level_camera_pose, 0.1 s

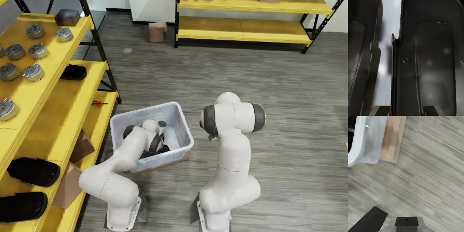R 336 1124 570, 0 100 0, 88 0 47, 0. L -123 1499 720, -21 98 -1, -32 -6 95, 30. Camera 1559, 2 84 55, 100 -2 0
R584781393500600500588500547000 L469875430479598499468494595030

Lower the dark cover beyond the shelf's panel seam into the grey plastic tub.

R584781393500600500589500547000 L470868428479598498468495595030
